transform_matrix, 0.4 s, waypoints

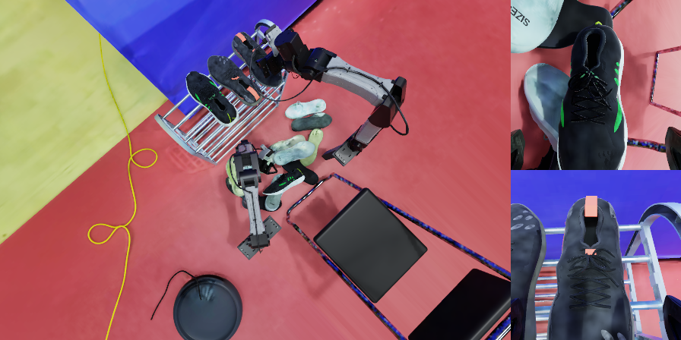R 504 -216 654, 76 -3 -64, -3 -100 0, 98. L 195 31 211, -72 -35 -60, -60 -12 79, 98. Camera 193 150 1432, 4 -4 -100, -70 -72 0
right matrix: 0.644 -0.031 0.765 0.504 -0.017 -0.999 -0.027 -0.216 0.765 0.004 -0.644 0.654; gripper: 0.098
left matrix: 0.355 -0.596 -0.720 0.195 -0.927 -0.124 -0.355 0.031 0.122 0.793 -0.597 0.211; gripper: 0.098

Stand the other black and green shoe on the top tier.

right matrix: 0.644 -0.031 0.764 0.504 -0.017 -0.999 -0.027 -0.216 0.765 0.004 -0.644 0.654
left matrix: 0.273 -0.550 -0.789 0.170 -0.938 0.030 -0.346 0.036 0.214 0.834 -0.508 0.167
